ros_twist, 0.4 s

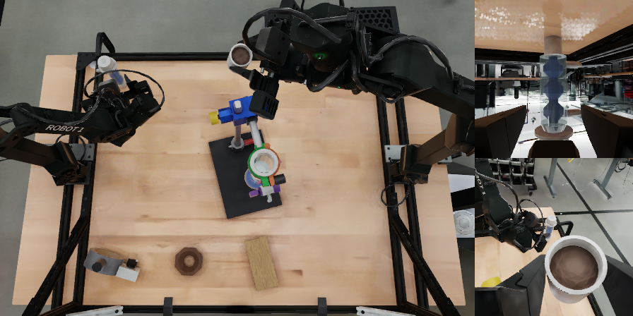R 127 -6 437, 36 80 -47, 93 -29 22, 38. L 248 346 91, 88 32 -34, -34 94 1, 57. Camera -160 -3 949, 21 1 -98, 0 -100 -1

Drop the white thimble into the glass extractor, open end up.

right_twist: {linear: {x: -0.055, y: -0.024, z: -0.002}, angular: {x: -0.02, y: 0.10, z: 0.02}}
right_gripper: {position: 0.000}
left_twist: {linear: {x: 0.000, y: 0.000, z: 0.000}, angular: {x: 0.00, y: 0.00, z: 0.00}}
left_gripper: {position: 0.059}
